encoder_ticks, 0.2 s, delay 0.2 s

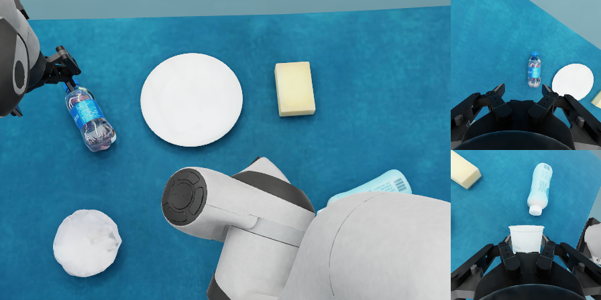R joints 6 0 32 -156 -31 137 75, 295 -95 80, 3 -42 -91, -84 -50 21, 64. L joints 27 4 -25 -131 3 136 -69, 524 267 186, 1 1 -100, 40 -92 0, 85. Camera 130 8 995, 32 -3 -95, -10 -99 0
2115,2046,2407,271,1696,3610,2907,64,2354,2098,1761,556,2085,3590,1260,85

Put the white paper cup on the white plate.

2110,2117,2391,352,1588,3632,2934,64,2354,2098,1761,556,2085,3590,1260,85
